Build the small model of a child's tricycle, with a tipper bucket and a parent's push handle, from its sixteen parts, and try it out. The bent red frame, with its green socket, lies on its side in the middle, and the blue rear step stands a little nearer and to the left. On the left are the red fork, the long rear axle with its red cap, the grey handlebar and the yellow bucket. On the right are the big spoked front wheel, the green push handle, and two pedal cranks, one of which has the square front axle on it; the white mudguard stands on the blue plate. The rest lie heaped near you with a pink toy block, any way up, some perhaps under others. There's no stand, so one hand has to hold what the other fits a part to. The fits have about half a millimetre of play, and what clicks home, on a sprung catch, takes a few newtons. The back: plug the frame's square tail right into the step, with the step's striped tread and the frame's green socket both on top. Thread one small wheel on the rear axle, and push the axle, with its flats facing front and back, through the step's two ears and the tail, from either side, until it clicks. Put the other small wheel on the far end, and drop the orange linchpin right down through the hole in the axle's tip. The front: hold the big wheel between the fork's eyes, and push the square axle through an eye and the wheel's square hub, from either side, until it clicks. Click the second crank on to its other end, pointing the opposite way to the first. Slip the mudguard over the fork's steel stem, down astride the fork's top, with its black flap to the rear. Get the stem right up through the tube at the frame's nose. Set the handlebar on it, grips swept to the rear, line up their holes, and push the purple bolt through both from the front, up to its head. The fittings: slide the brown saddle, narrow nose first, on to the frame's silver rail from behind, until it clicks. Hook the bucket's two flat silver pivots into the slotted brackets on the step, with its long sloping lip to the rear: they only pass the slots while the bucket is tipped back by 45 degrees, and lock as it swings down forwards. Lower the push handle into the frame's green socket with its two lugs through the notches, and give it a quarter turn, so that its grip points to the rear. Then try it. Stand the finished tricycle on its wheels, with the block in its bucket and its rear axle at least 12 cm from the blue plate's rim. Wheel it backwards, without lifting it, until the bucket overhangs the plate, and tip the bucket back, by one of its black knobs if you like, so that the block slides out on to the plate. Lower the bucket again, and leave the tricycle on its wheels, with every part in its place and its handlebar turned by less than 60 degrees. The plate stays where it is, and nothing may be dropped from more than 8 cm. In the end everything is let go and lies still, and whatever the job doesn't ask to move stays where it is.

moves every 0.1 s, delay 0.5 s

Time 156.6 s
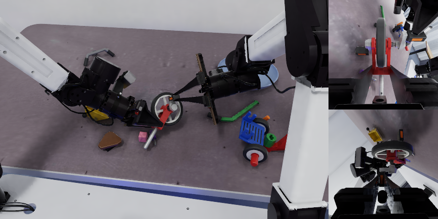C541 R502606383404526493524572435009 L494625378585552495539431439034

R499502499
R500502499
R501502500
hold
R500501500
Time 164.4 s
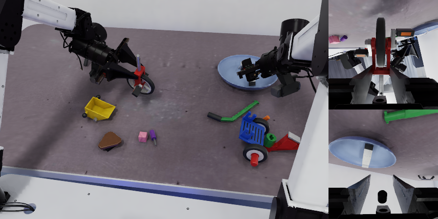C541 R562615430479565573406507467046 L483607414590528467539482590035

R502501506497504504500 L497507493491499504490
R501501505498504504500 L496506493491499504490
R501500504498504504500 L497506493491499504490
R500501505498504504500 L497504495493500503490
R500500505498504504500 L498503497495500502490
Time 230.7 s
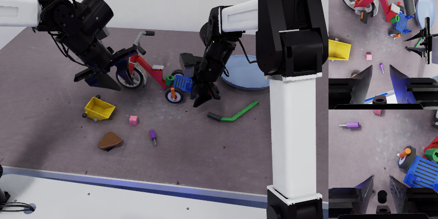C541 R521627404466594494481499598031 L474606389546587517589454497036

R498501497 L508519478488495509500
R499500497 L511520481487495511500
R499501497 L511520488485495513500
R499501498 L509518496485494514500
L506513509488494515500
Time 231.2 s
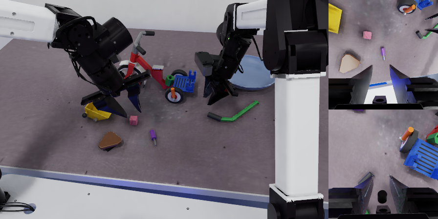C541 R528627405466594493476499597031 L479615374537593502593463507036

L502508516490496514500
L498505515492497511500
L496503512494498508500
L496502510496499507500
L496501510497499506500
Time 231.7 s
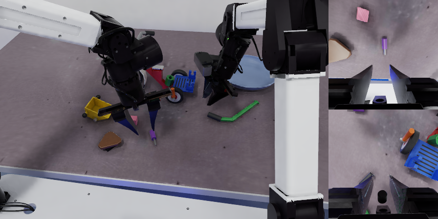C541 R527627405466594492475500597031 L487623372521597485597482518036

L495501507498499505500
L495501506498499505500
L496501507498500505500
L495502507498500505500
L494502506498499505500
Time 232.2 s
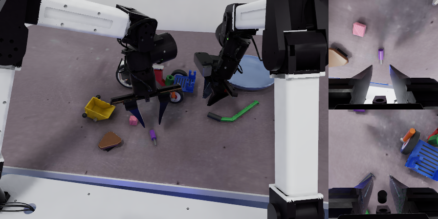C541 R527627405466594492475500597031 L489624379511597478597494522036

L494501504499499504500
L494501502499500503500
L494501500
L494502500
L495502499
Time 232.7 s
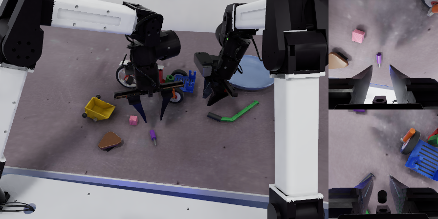C541 R527627405466594492475500597031 L490624383508597475597498523036

L495502499
L496501500
L497501500
L498501500
hold
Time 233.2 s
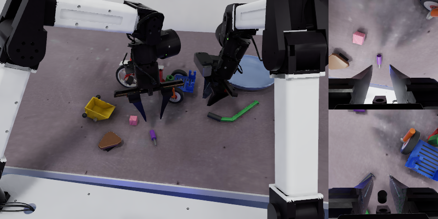C541 R527627405466594492475500597031 L489624383508596475597498523036

hold
L500509498501500499500
L500516496
L502516497502500497500
L504509499502500497500
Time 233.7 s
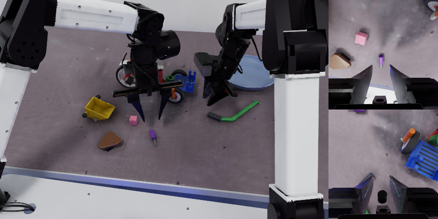C541 R527627405466594492475500597031 L488625383506597474597500523036

L505506500502501497500
L505506499
L504506498
L504506498
L503506498
L503507498
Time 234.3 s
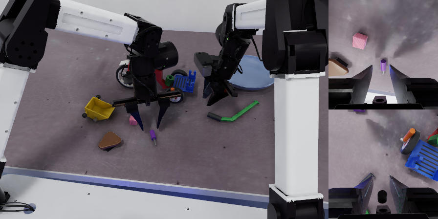C541 R527627405466594492475500597031 L488632382507597475598499522036

L503505499
L503503500
L502501500
L502500500
L502500499
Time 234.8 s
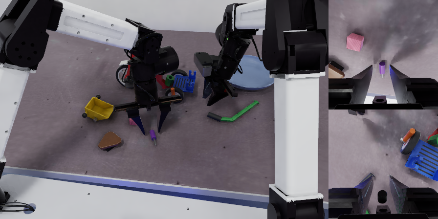C541 R527627405466594492475500597031 L488635381507597476598498521036

L502500499
hold
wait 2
L501500500500500500464
L500500500500500500464
L500500500500500500479
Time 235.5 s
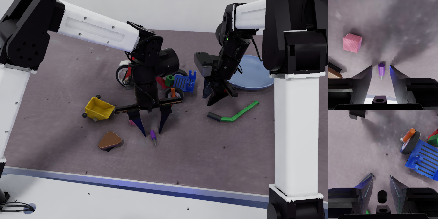C541 R527627405466594492475500597031 L489635381508597476598497521036

L500500500500500500489
L500500500500500500489
L500500500500500500489
hold
hold
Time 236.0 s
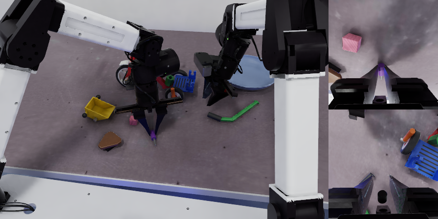C541 R527627405466594492475500597031 L489635380508597476598497521012

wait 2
R494480507500503505505 L500486500
R488461514500506510505 L500473500
R483457515500507513500 L490477490500497500490
R483465512498507512500 L480489479500493500490
R484473510497507510500 L479498476499492500490
R482473511498507511500 L482499478500492499490
R479472513498508512500 L481499478501491499490
R480476512498507512500 L483499480501492499490
R477479512498508512500 L492499491501495499490
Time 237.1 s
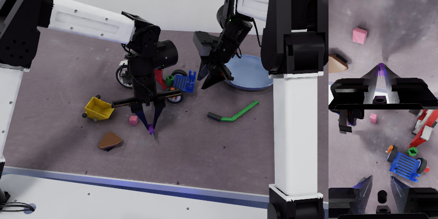C541 R521613411453588496481495598035 L485629377508597476597498525012

R474479514498508513500
R477482513499507511500 L502499501
R475484514500507512500
R472484517500508513500
R477488516500507511500
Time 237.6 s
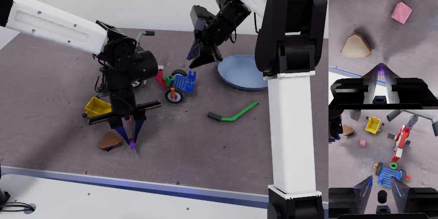C541 R511600418436577501495494600035 L476629367510597477593498536012

R476492515500507511500
R475494515500507511500
R476493515501507511500
R484492511501505508500
R487494509501504506500
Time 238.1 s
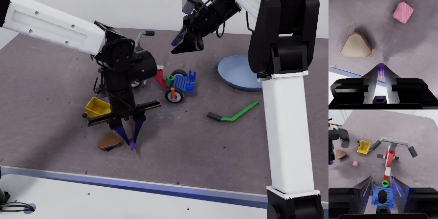C541 R500594423425566507505495600035 L476629367511597478593498536012

R488498508501503505500
R489500508501503505500
R490498507502503504500
R491498506502503504500
R492496506502503503500
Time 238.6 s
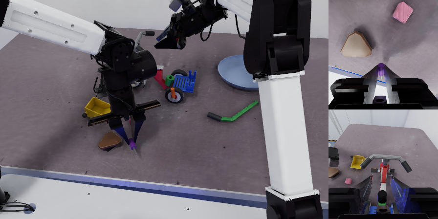C541 R491593428418555513513497599035 L476629367511597478593498536012

R493497506502502503500
R494498506501502503500
R495498505501502502500
R497498504
R499499503
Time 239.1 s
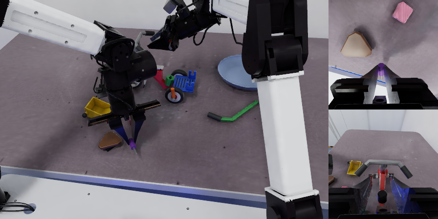C541 R486594430415551516517498598035 L476629367511597478593498536012

R500499503
R501499503
R501500502
hold
hold
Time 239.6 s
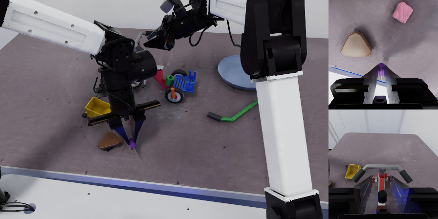C541 R484594431414549517519498598035 L476629367511597478593498536012

hold
hold
hold
hold
R493503502500500501500
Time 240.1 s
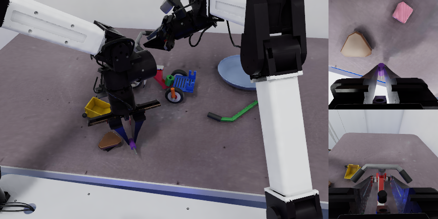C541 R484594431414548518519498598035 L476629367511597478593498536012

R488507503
R486509503
R489509502499500501500
R492507503
R493506503
R493507503
R493505503
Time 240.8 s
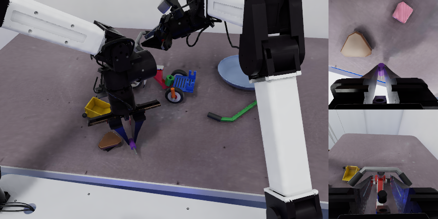C541 R481595432414547518519497598035 L476629367511597478593498536012

R492504503
R493504502
R496503502
R498502502
R500502502
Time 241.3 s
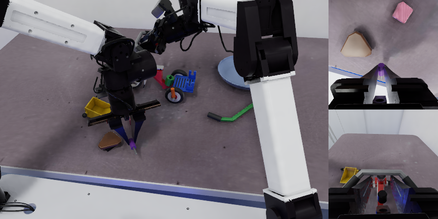C541 R478598433414547518520498598035 L476629367511597478593498536012

hold
hold
hold
hold
hold
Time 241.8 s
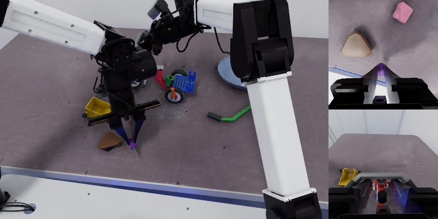C541 R476598433414547518520498598035 L476629367511597478593498536012

R500500500500500500471
R500500500500500500471
R500500500500500500484
R500500500500500500491
R500500500500500500491
R500500500500500500491
hold
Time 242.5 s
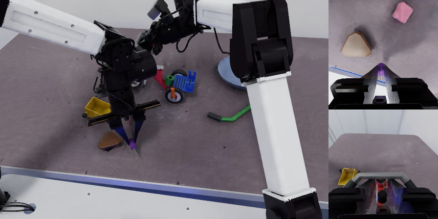C541 R476599433414547518520498598017 L476629367511597478593498536012

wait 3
R499502500
R499503501498500499490
R499503501
R500503499
R500503499
R500503499
R500503499
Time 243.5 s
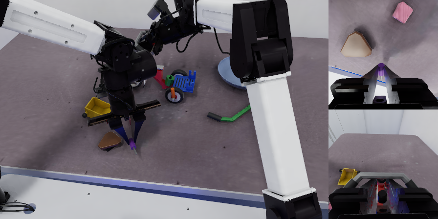C541 R476599434414547518520498598017 L476629367511597478593498536012

R500503499
R500503499
R500502499
R500502499
R501502499
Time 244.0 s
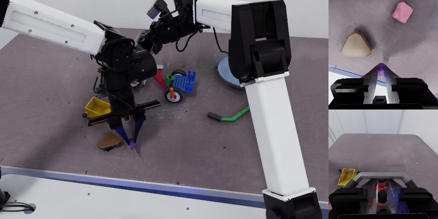C541 R476599434414547518520499598017 L476629367511597478593498536012

R501502500
R500502500
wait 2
L496489515506496497490
L493478530512491494490
L491472541516488493490
L491475541516487493490
L491478540515487494490
L491478540516488494490
L492479540516488493490
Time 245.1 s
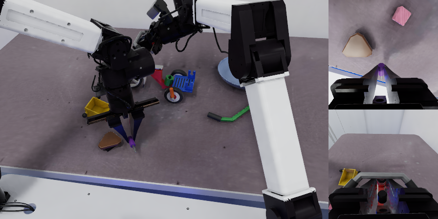C541 R476599433414547517519499598017 L475624374518598488590489542012

L492479539515489493490
L495486528511492495490
L495486527511492495490
L494484532513490494490
L495486528511492495490
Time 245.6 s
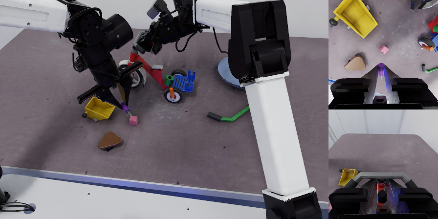C541 R476599433414547517519499598017 L471614390527596513579471554012

L495486529512492495490
L493485533513490494490
L494486528511492495490
L495486529512492495490
L494485533514490494490
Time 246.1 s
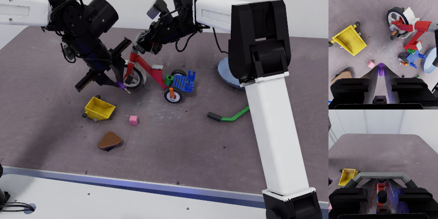C541 R476599433414547517519499598017 L468607403531589533568454557012

L494487528511492495490
L494486529512492494490
L494486531513491494490
L495487528512492495490
L496489525510493496490
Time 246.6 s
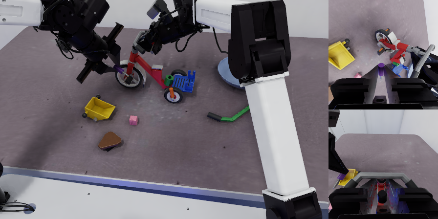C541 R476599433414547517519499598017 L465602417532578553555439557012

L495492522509494496490
L495493521509494496490
L496493518508495497490
L497494516507495497490
L498495511504497498490
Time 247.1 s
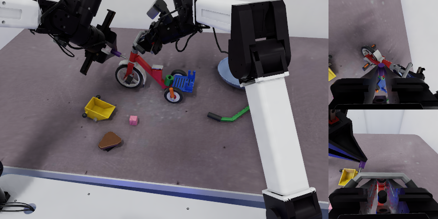C541 R476599433414547517519499598017 L463598427531568567545428553012

L501497508504498498490
L504498508504498499490
L505497509505497498490
L506498509504497498490
L505496509504497498490
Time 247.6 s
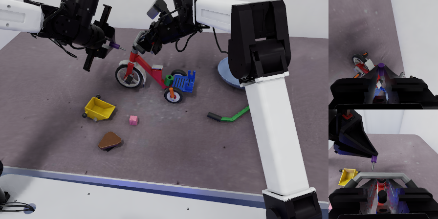C541 R476599433414547517519499598017 L461597433528560575538422549012

L503497507503498499490
L502495505503499499490
L502495504
L501496503
L501496503
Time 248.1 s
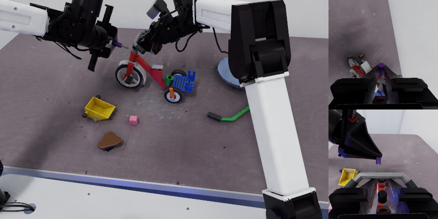C541 R476599434414547517519499598017 L463598435527557578535419547012

L501496503
L501497503
L500498502
hold
hold
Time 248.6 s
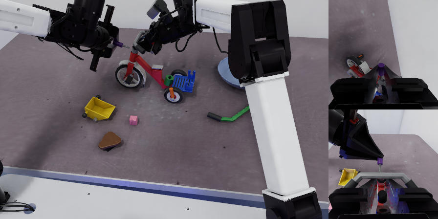C541 R476599434414547517519499598017 L463597436526556579534418546012

hold
L501500500
L503500500502499501490
L504501500
L505501499
L503502498
L503501498
L502501500
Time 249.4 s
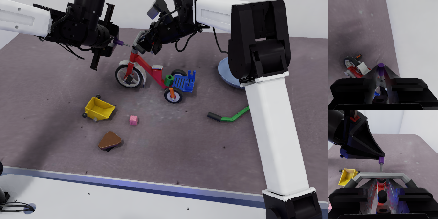C541 R476599434414547517519499598017 L463596437526554580534417545012

L501501501
L500502501
L500503501
L500503500
L500503498
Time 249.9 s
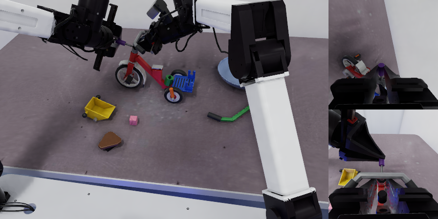C541 R476599434414547517519499598017 L465596436525553581535417544012

L500502497
L500501497
L500499497
L500499498
L501501499
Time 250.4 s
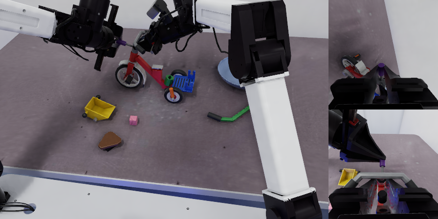C541 R476599434414547518519499598017 L465597437525554581535417544012

L501502499
L504503498
L507504498
L505502499
L502500500
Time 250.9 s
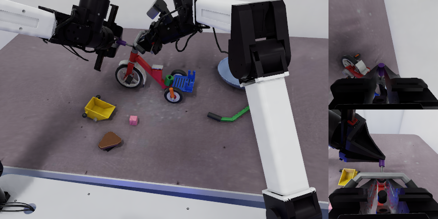C541 R476599434414547518519499598017 L466597436525553581535417544012

hold
hold
L503501499
L506502499501500499490
L508502498502501499490
L508502498
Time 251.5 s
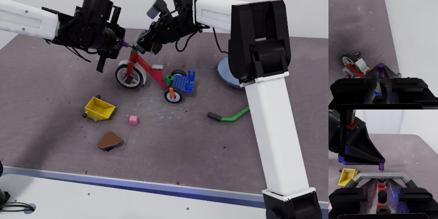C541 R476599434414547518519499598017 L467597436525554580535417544012

L508502499
L508502499
L505501499
L503500499
L503500499
L503501499
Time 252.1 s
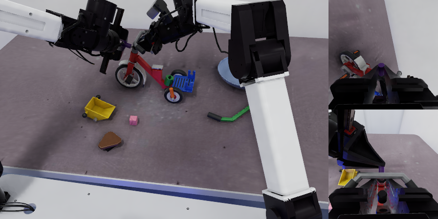C541 R476599434414547518519499598017 L470598435526552581535417543012

L503501499
L502500499
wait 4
L501500500501500499516
L501500500501500499516
L500500500500500500512
L498503499
L497503500
L498501500
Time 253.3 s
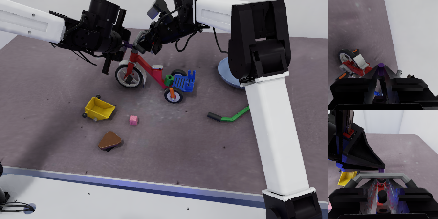C541 R476599434414547518520499598017 L470598436526552582534416543014

L498501501
hold
hold
hold
hold
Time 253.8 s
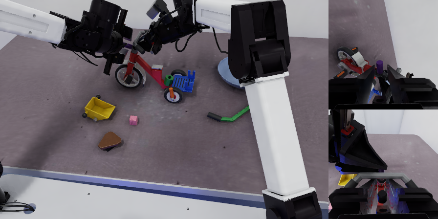C541 R476599434414547517519499598017 L472598435527552581534416542026

L498496494
L497493490
L497492488
L498496492
L498499492
L498498492
L498496492
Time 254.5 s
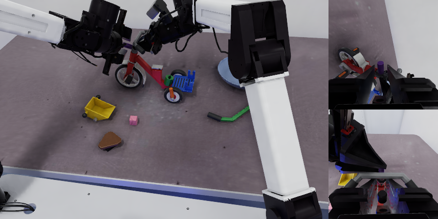C541 R476599434414547517519499598017 L471597434526552581534416542026

L497496492
L497497492
L498497493
L499499495
L500500497
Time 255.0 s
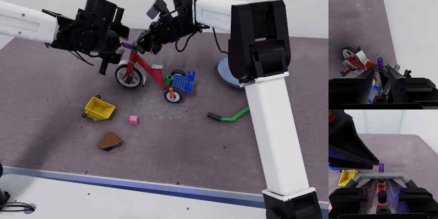C541 R476599434414547517519499598017 L470595431526552581535416542026

L500501498
hold
hold
hold
hold
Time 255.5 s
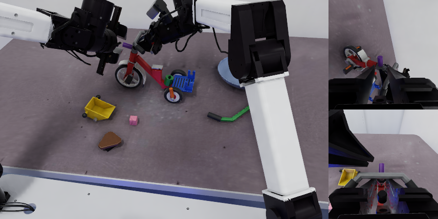C541 R476599434414547517519499598017 L469594429526552581535416542026

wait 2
R501500500500500500516
R500500500500500500516
R499499499501499501511
R498488500503498503500
R498487500503498503500
R498489499503499502500
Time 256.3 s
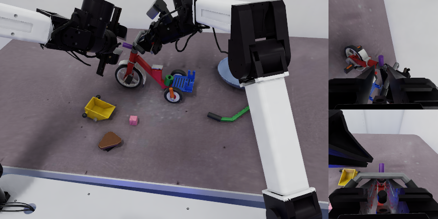C541 R476599433414548517520500598020 L469594428526552581534416543026

R498493499
R499497500
hold
hold
hold
